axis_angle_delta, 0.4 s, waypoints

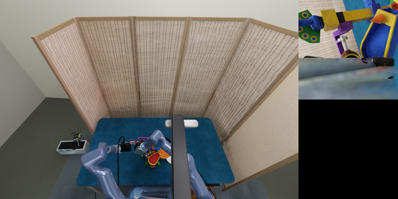R 421 148 290, 87 -22 -44, -37 29 -88, 34, tips -33 84 130, -32 138 133, -28 83 92, -42 84 79, -72 97 93. L 429 237 280, 47 -86 19, 45 5 -89, 21, tips 17 83 122, 14 127 125, 15 85 84, 29 85 71, 58 99 87. Camera -56 73 1302, 70 4 -72, 5 -100 0

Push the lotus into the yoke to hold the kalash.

right position: 0.0 0.0 0.0; rotation: 0.17 0.98 -0.08 0.1; gripper: 0.0; thumb: 0.0 0.0 0.0; index: 0.0 0.0 0.0
left position: -0.1 -0.4 0.2; rotation: 0.91 0.33 0.24 1.8; gripper: 0.0; index: 0.0 0.0 0.0; little: 0.0 0.0 0.0
